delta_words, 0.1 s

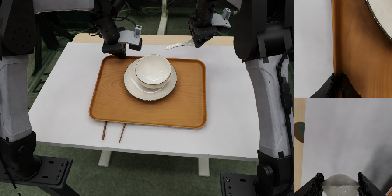R 156 470 643, -3 98 20, 15 20 -97, 39. L -121 492 605, 19 97 16, -12 18 -98, 9. Camera 560, -5 78 63, 100 6 0

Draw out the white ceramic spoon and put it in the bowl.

R right 4 up 14 near 1 cw 1 tipleft 1 close 39 L right 0 tipaway 0 close 9
